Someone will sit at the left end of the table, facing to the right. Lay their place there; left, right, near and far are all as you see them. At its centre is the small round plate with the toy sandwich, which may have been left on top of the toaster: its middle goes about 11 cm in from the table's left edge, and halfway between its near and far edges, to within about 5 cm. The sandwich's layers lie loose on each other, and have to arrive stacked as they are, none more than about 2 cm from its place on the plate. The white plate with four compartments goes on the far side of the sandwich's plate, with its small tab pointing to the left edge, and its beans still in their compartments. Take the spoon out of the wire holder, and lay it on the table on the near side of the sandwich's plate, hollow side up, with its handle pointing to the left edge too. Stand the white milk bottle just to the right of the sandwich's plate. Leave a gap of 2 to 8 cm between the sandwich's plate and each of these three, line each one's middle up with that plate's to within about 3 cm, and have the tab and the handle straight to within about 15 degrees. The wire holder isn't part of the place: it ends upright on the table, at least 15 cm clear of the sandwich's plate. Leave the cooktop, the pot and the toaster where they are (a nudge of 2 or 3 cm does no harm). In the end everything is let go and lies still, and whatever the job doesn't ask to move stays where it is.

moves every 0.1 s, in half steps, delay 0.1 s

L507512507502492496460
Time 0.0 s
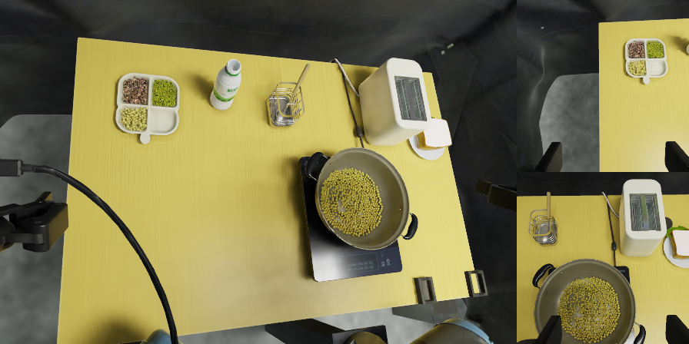C569 R639610284497587549600499507088 L457610269493587549600504506087

L514524517503484494460
L531552535507466487460
L543570548510454483460
L554586557512442477466
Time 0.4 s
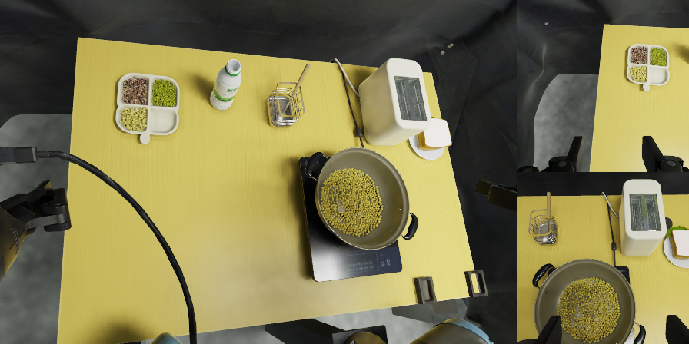C569 R639610284497587549600499507088 L460615273491586550598499520051

L554588559512440475473
L554590561512438475487
L554592563512438475500
L554592561512438477500
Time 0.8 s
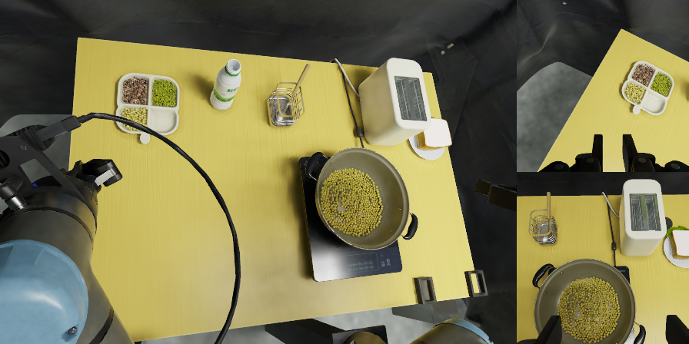C569 R639610284497587549600499507088 L470631283484584552582482554020

L554592561512440475500
L554592561512440477500
L556592561512438475500
L556592561512438477500
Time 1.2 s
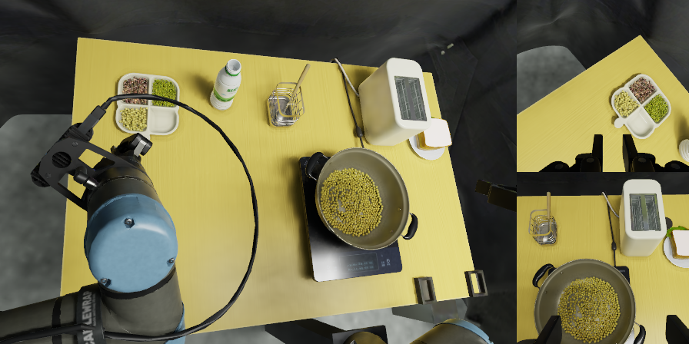C569 R639610284497587549600499507088 L480648295477583551552466578020

L556590559514438477500
L554592561514440477500
L556588561514438475500
L554590561512440475500
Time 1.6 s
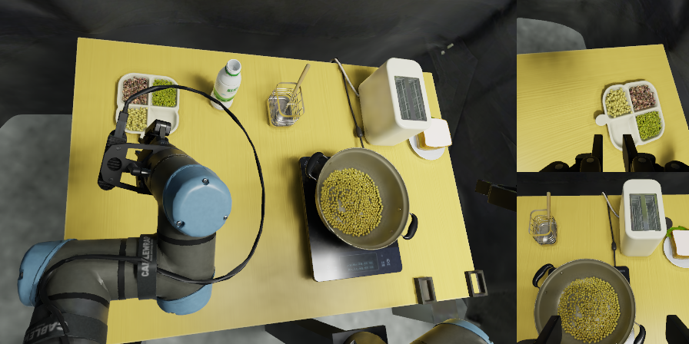C569 R639610284497587549600499507088 L489662304471583548518455588020

L556590561512438477500
L554590561512440477500
L556588563514438477500
L554586561514440477500
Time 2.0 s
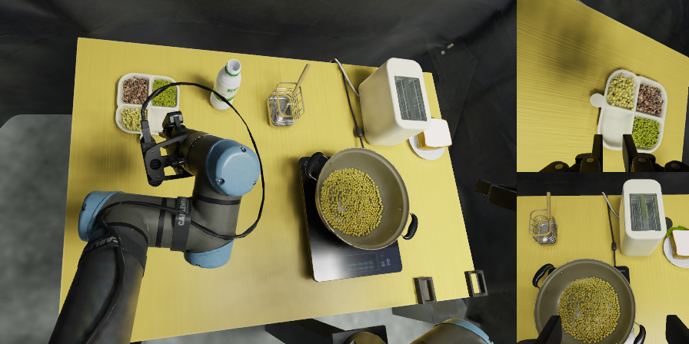C569 R639610284497587549600499507088 L500681316466584541471449581020

L552584559512442477500
L540566544508456483500
L529548531505470487500
L513522513504486496500
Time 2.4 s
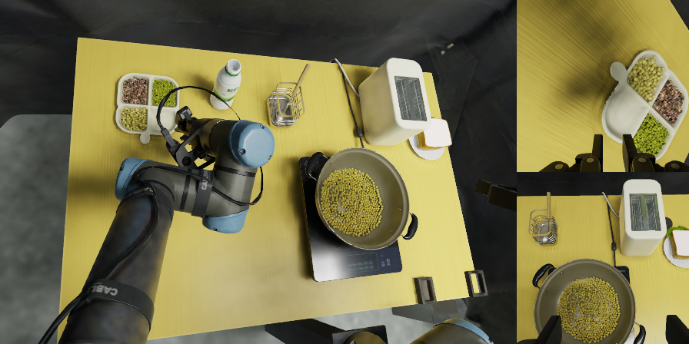C569 R639610284497587549600499507088 L508695326464586535441450563020

L507508505502494498500
hold
hold
hold
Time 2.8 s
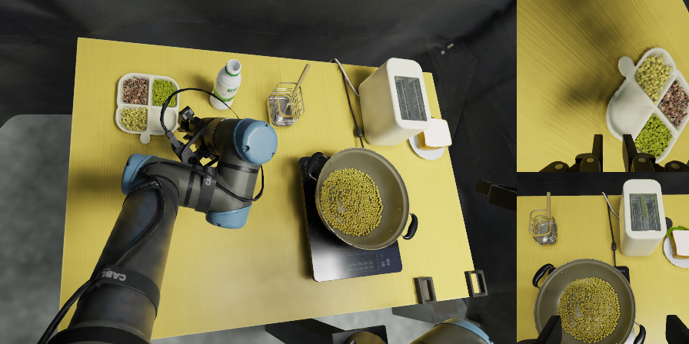C569 R639610284497587549600499507088 L509697327464587534437450560020

hold
L494514505
L489526509
L478554518
L472570521
L474568519500502500500
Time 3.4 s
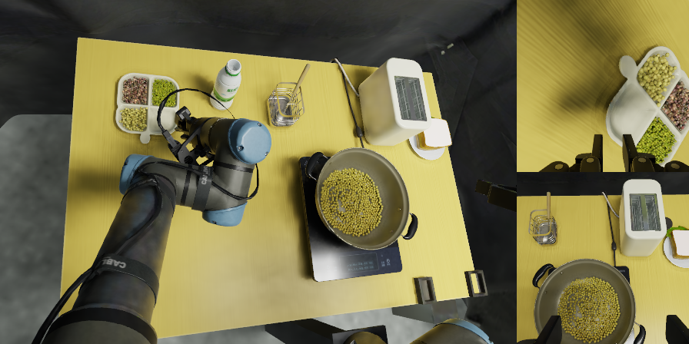C569 R639610284497587549600499507088 L507702329464586535437450560020

L479554514
L487536509
L489528507
L493520507
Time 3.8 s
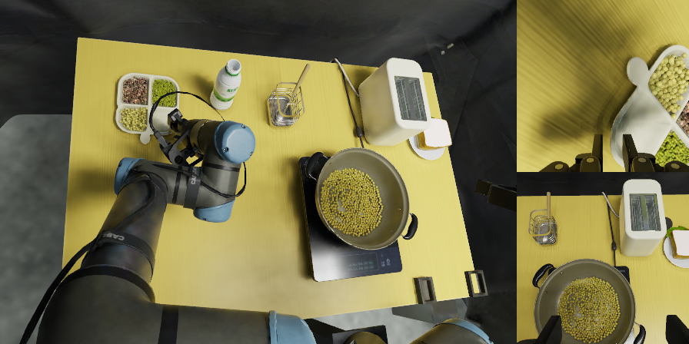C569 R639610284497587549600499507088 L503711332464586535438450560020

L493520509
L495514507
L496506504
hold
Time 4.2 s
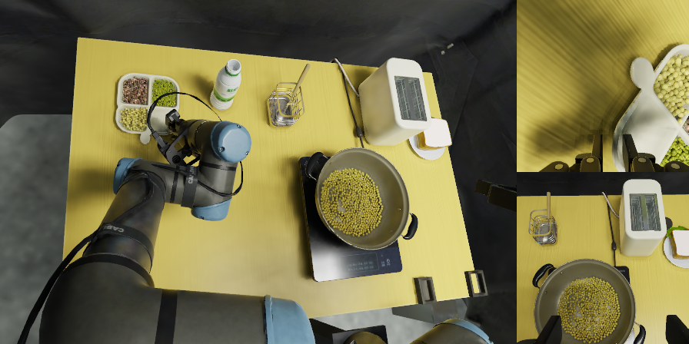C569 R639610284497587549600499507088 L502714333464586535438450560020

hold
hold
L500500500500500500480
L500500500500500500480
L500500500498500500480
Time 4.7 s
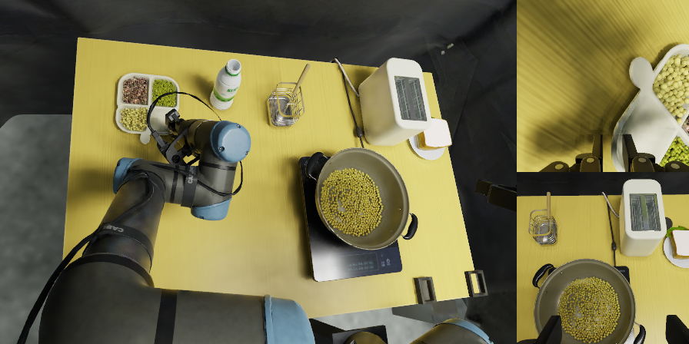C569 R639610284497587549600499507088 L502714333464586535438450560013

L500500500498500500494
L500500500500500500494
L500500500500500500494
L500486498
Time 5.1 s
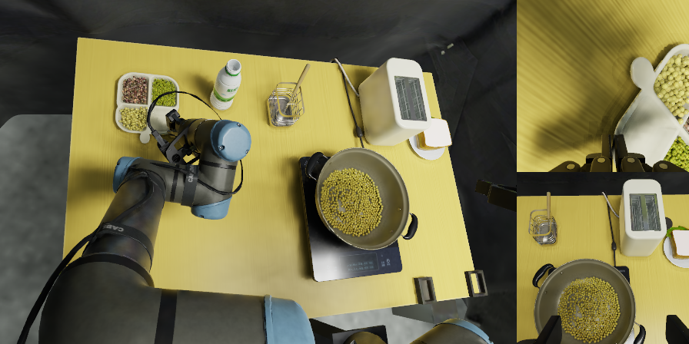C569 R639610284497587549600499507088 L502714333464586535438450560006

L500472498
L500456500
L500454504
L500468504
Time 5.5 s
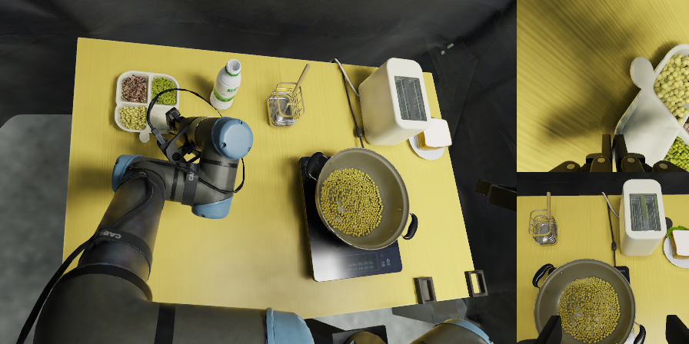C569 R639610284497587549600499507088 L502711332464587534438450561006

L500484502
L500494502
L500496502
L500496502
L500496502
L500496502
hold
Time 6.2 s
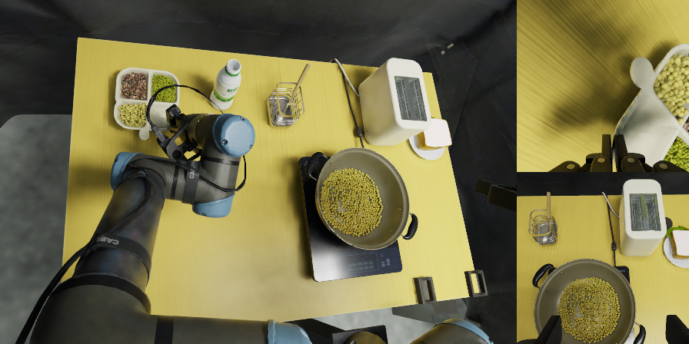C569 R639610284497587549600499507088 L502707333464587534438450561006

hold
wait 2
L494500497502506500494
L487500495502512500494
L475502488500526500494
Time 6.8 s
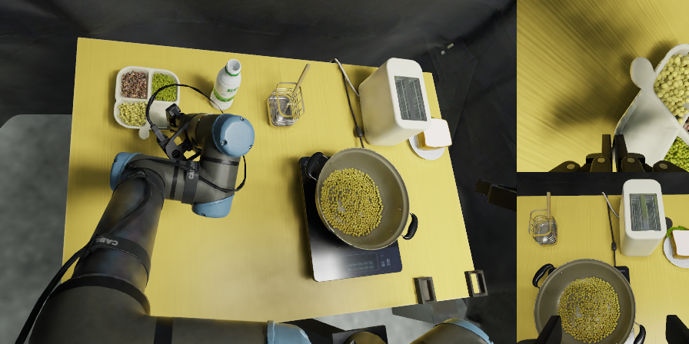C569 R639610284497587549600499507088 L502707333465586536439450561006

L466502485498536500494
L452504480498548500494
L446504481500554500494
L438504484500558500494
